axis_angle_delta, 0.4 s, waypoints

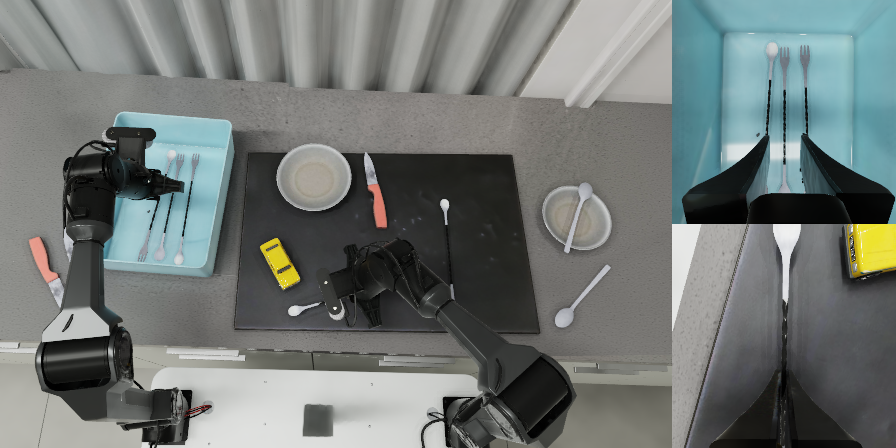R 218 -57 33, 0 22 -98, 94 32 7, 4. L 387 328 122, 36 0 -93, -3 -100 -1, 24. Camera 0 -1 921, 38 -2 -93, 3 -100 3

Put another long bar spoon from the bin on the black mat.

right position: -0.2 -0.6 3.4; rotation: 0.62 -0.79 0.01 5.4; gripper: 0.0
left position: 0.0 0.0 -0.1; rotation: 0.44 -0.90 0.01 0.2; gripper: 2.4
